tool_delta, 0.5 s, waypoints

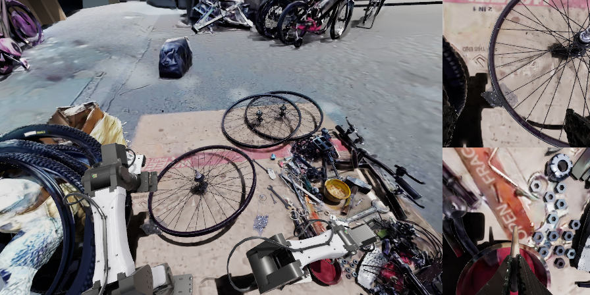R 417 802 217, 32 92 21, 87 -20 -44, 8. L -302 568 366, -5 87 48, 99 -1 11, 94. Camera 894, -2 72 69, 100 2 0

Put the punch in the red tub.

R427495531512479537492 L500500500
